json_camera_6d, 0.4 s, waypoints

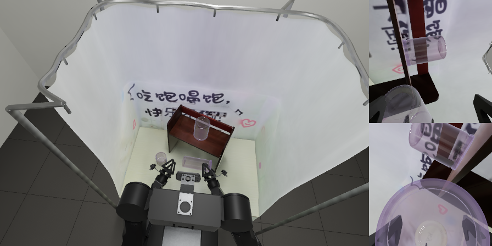R 125 258 1262, -39 -88 27, 26 17 95, 67. L -69 240 1250, 54 -80 25, -5 -34 -94, 99. Camera 1461, 2 -57 -82
{"right": {"position": [0.125, 0.258, 1.262], "rotation": [0.883, -0.440, -0.163, 0.261, 0.170, 0.950], "gripper": 0.067}, "left": {"position": [-0.069, 0.240, 1.250], "rotation": [-0.837, -0.498, 0.227, -0.054, -0.337, -0.940], "gripper": 0.099}}

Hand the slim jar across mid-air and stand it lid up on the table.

{"right": {"position": [0.164, 0.273, 1.256], "rotation": [0.772, -0.560, -0.301, 0.482, 0.205, 0.852], "gripper": 0.056}, "left": {"position": [-0.081, 0.249, 1.247], "rotation": [-0.842, -0.495, 0.217, -0.047, -0.333, -0.942], "gripper": 0.100}}
